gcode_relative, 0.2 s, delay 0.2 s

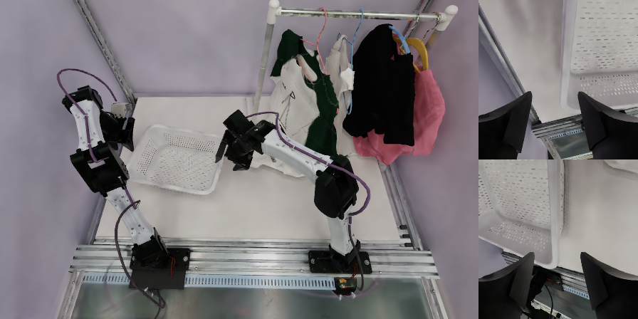R 300 80 157, 29 41 -86, -17 -86 -47, 68. L 372 470 153, 19 -18 -96, -17 -97 15, 67. Camera -173 4 945, 52 4 -85, 2 -100 -3

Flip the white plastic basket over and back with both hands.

T1 G91 G1 X0.1 Y-0.5 Z0.0 A0.0 B0.0 C0.0 S67.9
T2 G91 G1 X0.5 Y0.3 Z0.5 A0.1 B-0.1 C0.2 S68.2
